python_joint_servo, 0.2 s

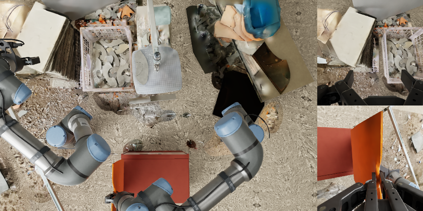R joints 35 -116 -58 -76 76 -59, -268 188 673, 1 41 -91, 0 91 41, 9. L joints -44 -53 -111 -85 70 39, 371 613 709, 48 1 -88, 4 -100 1, 88. Camera -10 3 1736, 14 -2 -99, -1 -100 2
right.servo_j([0.606, -2.024, -1.016, -1.323, 1.332, -1.026])
right.gripper.move(0.009)
left.servo_j([-0.768, -0.921, -1.938, -1.476, 1.224, 0.685])
left.gripper.move(0.088)

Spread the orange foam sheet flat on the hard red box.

right.servo_j([0.610, -2.009, -1.041, -1.307, 1.330, -1.023])
right.gripper.move(0.000)
